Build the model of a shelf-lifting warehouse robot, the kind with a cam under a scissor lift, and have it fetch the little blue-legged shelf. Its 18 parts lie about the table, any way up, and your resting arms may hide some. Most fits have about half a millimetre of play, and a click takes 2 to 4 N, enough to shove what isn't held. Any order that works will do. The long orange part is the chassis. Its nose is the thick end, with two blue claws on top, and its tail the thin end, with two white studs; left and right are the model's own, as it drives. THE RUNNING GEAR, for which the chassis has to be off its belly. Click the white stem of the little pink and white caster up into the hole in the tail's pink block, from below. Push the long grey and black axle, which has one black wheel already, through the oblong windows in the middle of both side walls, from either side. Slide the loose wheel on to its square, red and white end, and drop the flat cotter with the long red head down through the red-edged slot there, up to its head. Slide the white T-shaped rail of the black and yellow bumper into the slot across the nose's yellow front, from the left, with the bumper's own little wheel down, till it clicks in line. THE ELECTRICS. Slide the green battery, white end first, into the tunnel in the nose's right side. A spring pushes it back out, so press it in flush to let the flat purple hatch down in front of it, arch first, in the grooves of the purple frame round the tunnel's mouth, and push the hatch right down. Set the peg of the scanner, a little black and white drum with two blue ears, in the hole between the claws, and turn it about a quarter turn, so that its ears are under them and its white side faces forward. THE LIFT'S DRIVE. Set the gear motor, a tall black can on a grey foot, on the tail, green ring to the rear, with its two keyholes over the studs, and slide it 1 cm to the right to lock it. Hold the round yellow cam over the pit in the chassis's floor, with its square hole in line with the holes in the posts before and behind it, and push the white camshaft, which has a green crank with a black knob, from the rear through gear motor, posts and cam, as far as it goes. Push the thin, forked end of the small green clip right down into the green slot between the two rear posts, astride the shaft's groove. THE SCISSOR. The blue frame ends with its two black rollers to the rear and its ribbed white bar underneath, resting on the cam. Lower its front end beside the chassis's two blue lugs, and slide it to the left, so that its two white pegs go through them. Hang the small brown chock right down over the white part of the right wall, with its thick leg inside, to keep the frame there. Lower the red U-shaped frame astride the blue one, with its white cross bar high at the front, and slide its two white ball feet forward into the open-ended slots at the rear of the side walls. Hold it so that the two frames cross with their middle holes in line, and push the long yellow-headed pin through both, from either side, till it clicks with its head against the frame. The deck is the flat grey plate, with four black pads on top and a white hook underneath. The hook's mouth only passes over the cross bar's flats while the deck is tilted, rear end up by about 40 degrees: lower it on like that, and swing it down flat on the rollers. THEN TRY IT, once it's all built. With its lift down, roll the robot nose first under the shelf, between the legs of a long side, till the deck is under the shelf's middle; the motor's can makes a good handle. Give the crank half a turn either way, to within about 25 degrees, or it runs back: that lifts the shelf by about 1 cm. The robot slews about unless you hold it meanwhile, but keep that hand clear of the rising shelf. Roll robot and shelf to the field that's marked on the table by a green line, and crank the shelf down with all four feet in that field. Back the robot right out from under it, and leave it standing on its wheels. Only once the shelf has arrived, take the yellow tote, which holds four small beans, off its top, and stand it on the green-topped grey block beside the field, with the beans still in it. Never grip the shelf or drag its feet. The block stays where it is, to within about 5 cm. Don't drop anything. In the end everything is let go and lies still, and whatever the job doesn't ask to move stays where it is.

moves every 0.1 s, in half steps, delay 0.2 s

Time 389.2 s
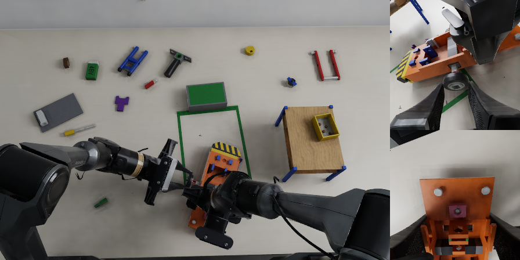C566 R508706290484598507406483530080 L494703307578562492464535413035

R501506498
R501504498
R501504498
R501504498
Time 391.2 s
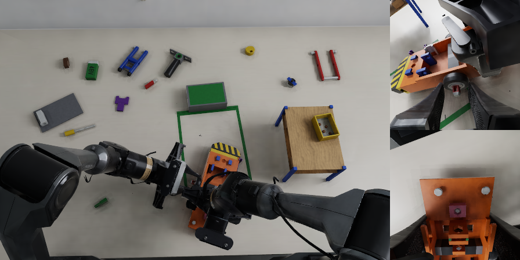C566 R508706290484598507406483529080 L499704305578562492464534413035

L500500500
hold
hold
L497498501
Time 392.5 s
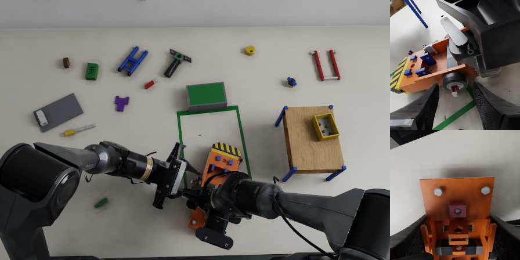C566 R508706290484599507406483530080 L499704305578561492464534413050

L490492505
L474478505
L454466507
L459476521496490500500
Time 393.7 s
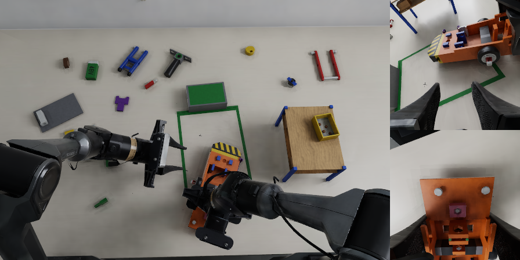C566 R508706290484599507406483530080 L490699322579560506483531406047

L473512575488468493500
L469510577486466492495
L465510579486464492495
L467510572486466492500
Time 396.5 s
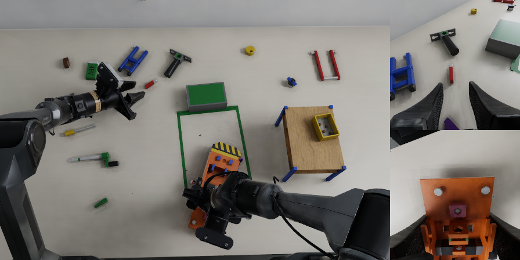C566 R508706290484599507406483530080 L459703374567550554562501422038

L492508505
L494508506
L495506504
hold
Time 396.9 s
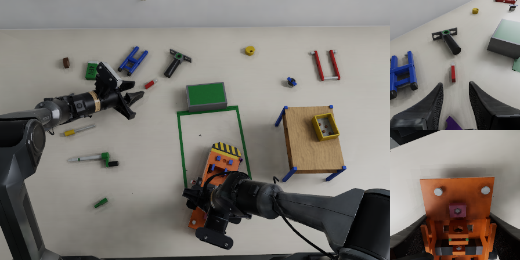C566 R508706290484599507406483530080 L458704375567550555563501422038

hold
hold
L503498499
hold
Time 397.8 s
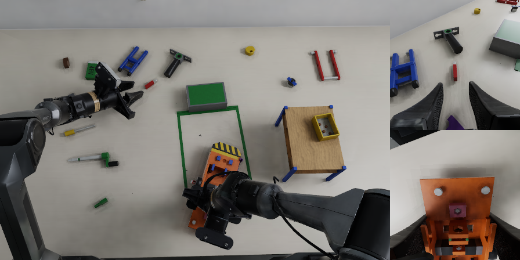C566 R508706290484599507406483530080 L457704375567550555564499423038

L526508519498498503494
L520510513
L515514509
L513514510
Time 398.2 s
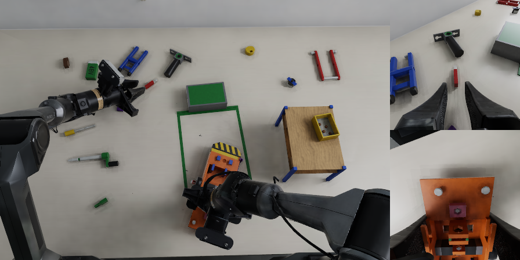C566 R508706290484599507406483530080 L460705378567549555564499423026

L513516510
L514514511
L513512510
L511512509
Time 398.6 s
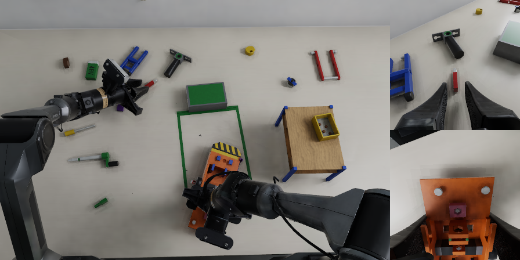C566 R508706290484599507406483530080 L462706379567550555564499423026

L511512509
L507510507
L505508503
L502506501499500502475
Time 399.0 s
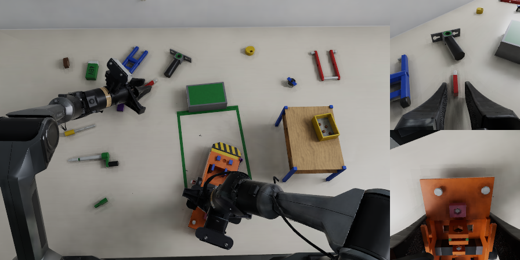C566 R508706290484599507406483530080 L464707381567550555564499423026

L502504501499500502475
L502504501499500502488
L501504498
L501504498
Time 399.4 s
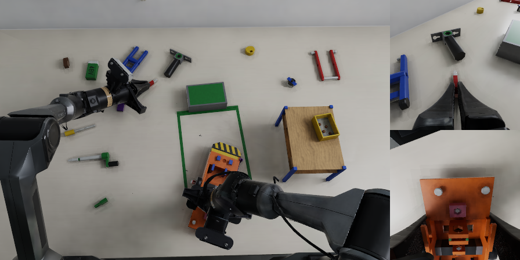C566 R508706290484599507406483530080 L464708381567550555564499424006

L501504498
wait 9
R498494499
R497484501
R496468502499508502490
R496454507498516503490
R489446514497530505490
R484444518496540510490
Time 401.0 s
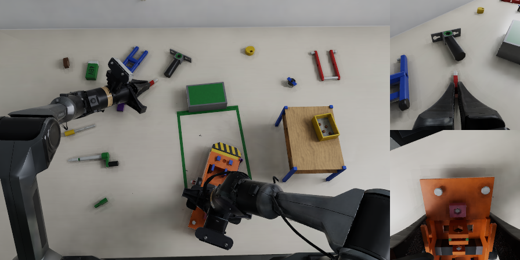C566 R508705290485599506406483531080 L464708381566550556565499424005

R482446522495548511490
R483446524495550511490
R487446525495552511490
R487446525495552511490
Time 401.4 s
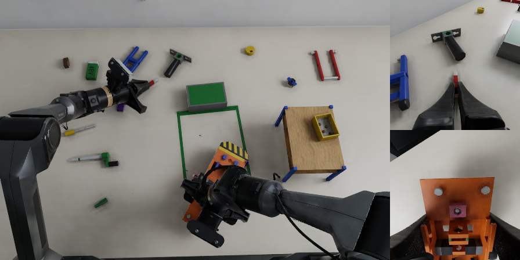C566 R506700291484598506414483548080 L464708381566550556565499424005

R490446524494552513490
R490446524494552513490
R490444524494552513490
R490444524494552513490
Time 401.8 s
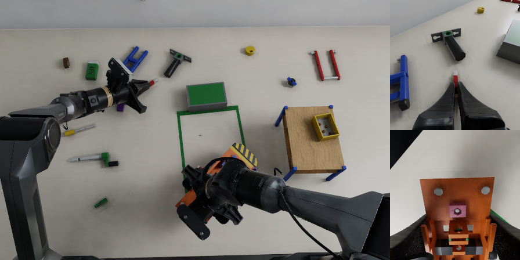C566 R504695294481598508431481570080 L464708381566550556565499424005

R492444524494552513490
R494446525494550513490
R497448524495550511490
R499450525494550510490
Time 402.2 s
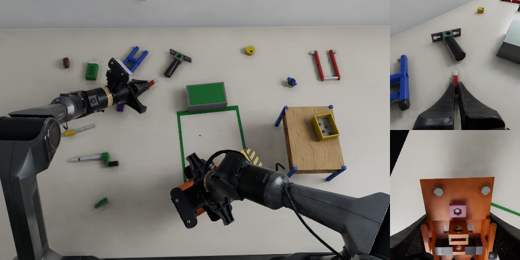C566 R502690296479597509454482587080 L464708381566550556565499424005

R500454526494552510490
R502456527492552509490
R506460528493552507490
R508464529491550506490
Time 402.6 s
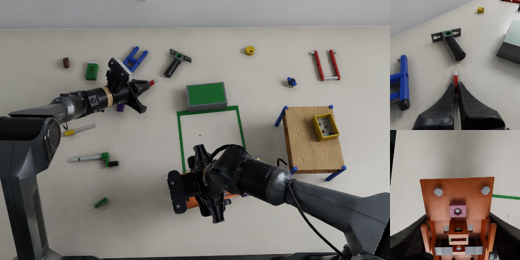C566 R501686299477597510479485597080 L464708381566550556565499424005

R512470531492550505490
R513474532492550502490
R518482532490552501490
R520488531491552499490
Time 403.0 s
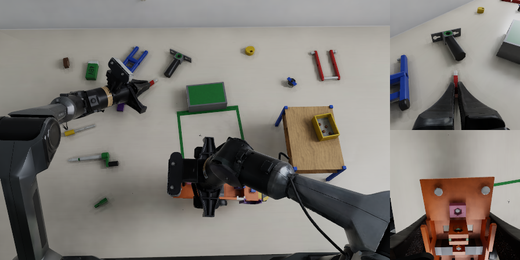C566 R501684302478597511506490599080 L464708381566550556565499424005

R525494532490550496490
R527498533491550495490
R528502534490550494490
R530504535490550494490
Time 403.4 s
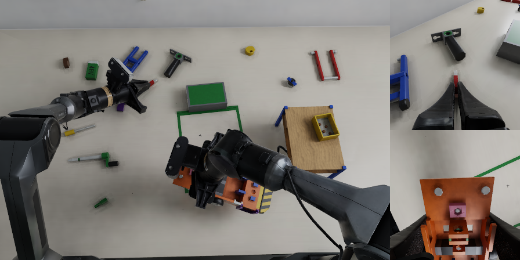C566 R503685305481598510532496595080 L464708381566550556565499424006

R531504533490550494490
R532504532491550492490
R533502530494552491490
R536504529492552490490
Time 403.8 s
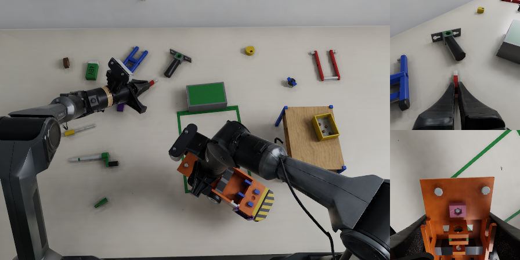C566 R506688310487599508555501583080 L464708381566550556565499424005

R536504529494552491490
R536504529494550491490
R537502528494550491490
R537502528492552490490
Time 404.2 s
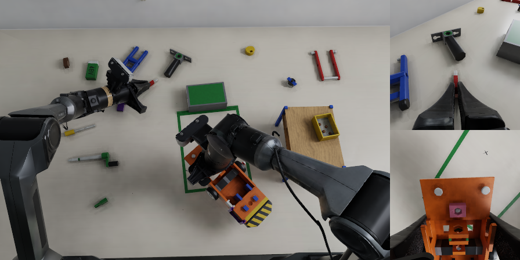C566 R510691313493600506575502566080 L464708381566550556565499424005

R540502527493552489490
R540504527495552490490
R541504525496552488490
R539504524496552488490
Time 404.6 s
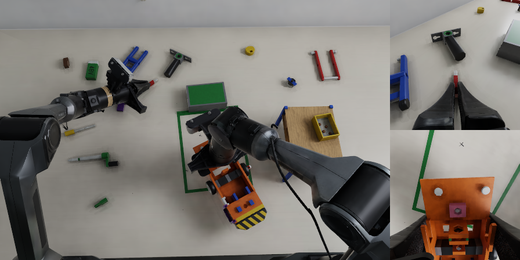C566 R514695317498600502590501543080 L464708381566550556565499424005

R540502523496552488490
R543502522496550488490
R543504522496550488490
R543504522497550486490
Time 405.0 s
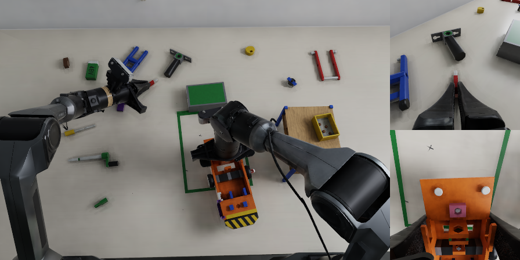C566 R518698320503600499598497518080 L464708381566550556565499424005

R544504520497552486490
R542502519497550486490
R535496512497536489490
R527498510499524490490
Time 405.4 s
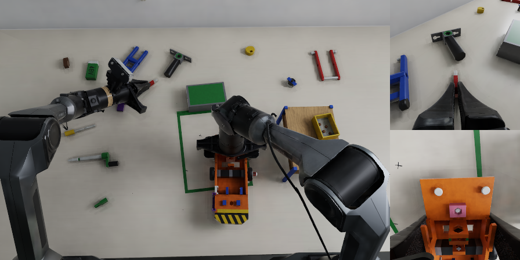C566 R523702323508600495599491492080 L464708381566550556565499424005

R522498506500516493490
R519500507500512493490
R518500509500512496490
R515498509502510497490
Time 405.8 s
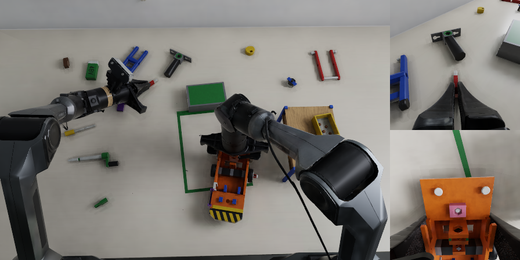C566 R526705324511599492597488480080 L464708381566550556565499424005

R514498508502508497490
R513500506502506497490
R514498504500504496490
R514496504500504496490
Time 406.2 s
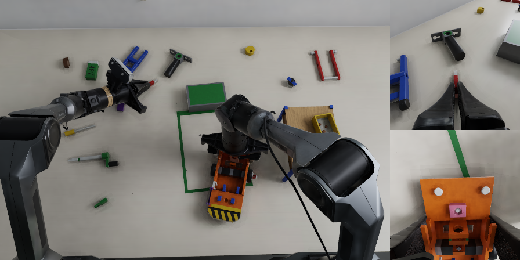C566 R526707324511599492597487477080 L464708381566550556565499424005

R514494504500504496490
R514494504500504496490
R514496504500504496490
R514496504500504496490
R512496503
R511496502
R510496499
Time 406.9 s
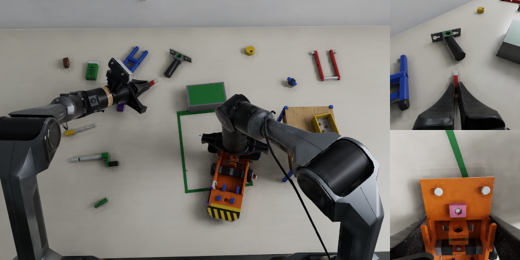C566 R526707325511599493596487476080 L464708381566550556565499424005

R507498497
R505498496
R503498495
R502498497
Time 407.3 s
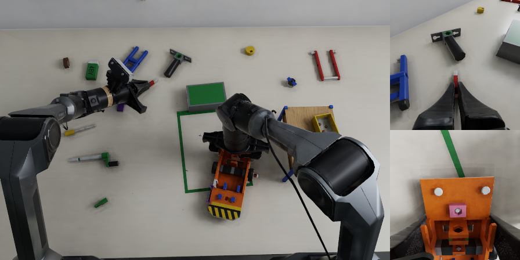C566 R527706325512599493596486475080 L464708381566550556565499424005

hold
hold
hold
hold
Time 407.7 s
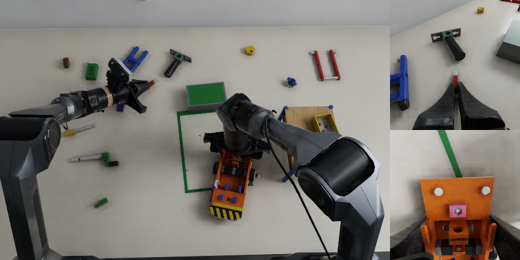C566 R528706325513599492596485475080 L464708381566550556565499424005

hold
R498492499
R499486497
R495474497499492502490
R489462498499486502490
R478466501500470504490
R467472503500460507490
R461480502499452509490
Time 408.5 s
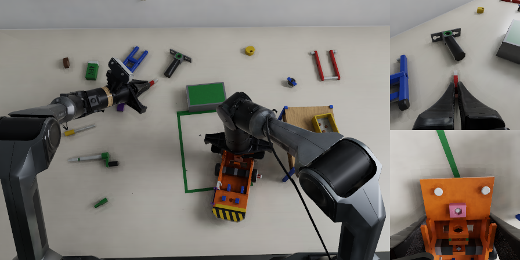C566 R529704324515598490596483479080 L464708381566550556565499424005

R460482501499450509490
R460484501500450507490
R461486499499450506490
R459486498499450506490
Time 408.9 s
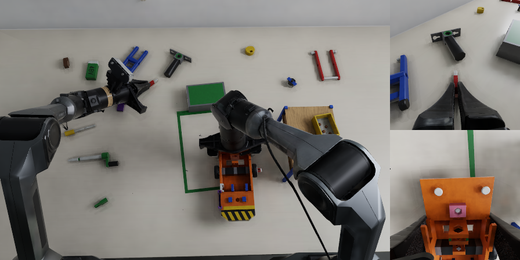C566 R525702324514599493599486503080 L464708381566550555565499424005

R462488497499450506490
R462490497499450506490
R462490497499450506490
R460490496499448506490
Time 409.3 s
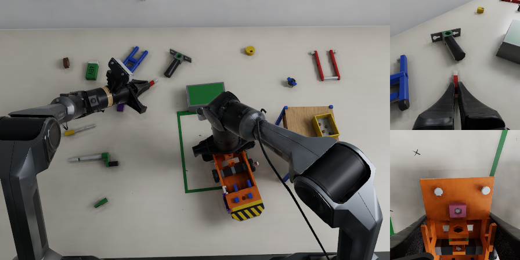C566 R520701324513599495595489529080 L464708381566550555565499424005

R460490496499448506490
R461490495499450506490
R461490495499450506490
R459490494499450506490
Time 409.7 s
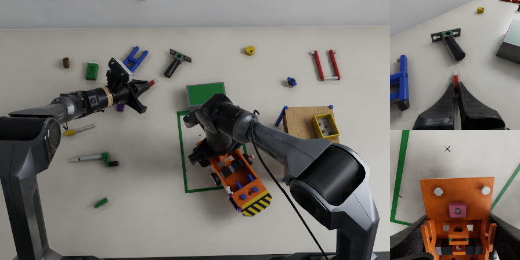C566 R516700323512599496584492554080 L464708381566550555565499424005

R459490494499450506490
R458490493499450506490
R460490492499450506490
R459492491499450506490
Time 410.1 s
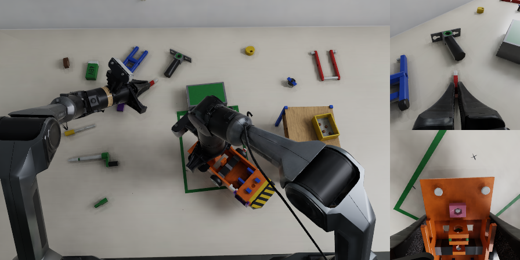C566 R511700323511599498567494574080 L464708381566550555565499424005

R459492491499448506490
R459492491500448504490
R460492489500450504490
R460492489501450506490
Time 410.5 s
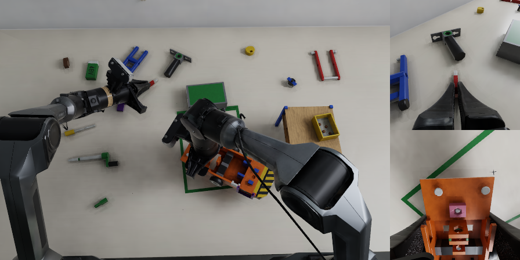C566 R507700321510599499545497589080 L464708381566550555565499424005

R460492489501450506490
R459492491501450506490
R458492493500450507490
R458494493500448507490
